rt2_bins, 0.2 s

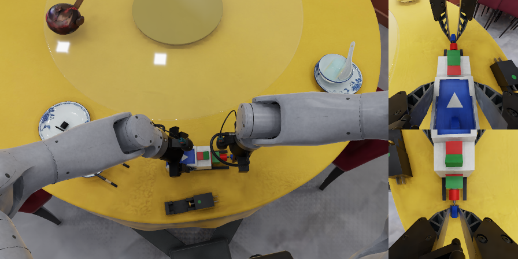R 327 -146 37, 2 11 -99, 99 -16 0, 16. L 346 -22 27, -8 -58 -81, -99 15 0, 62. Camera 104 19 856, 37 -7 -93, -19 -98 0

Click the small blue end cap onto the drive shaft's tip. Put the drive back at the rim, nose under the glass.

0 129 137 127 129 128 127 255 128 128 128 128 128 128 101
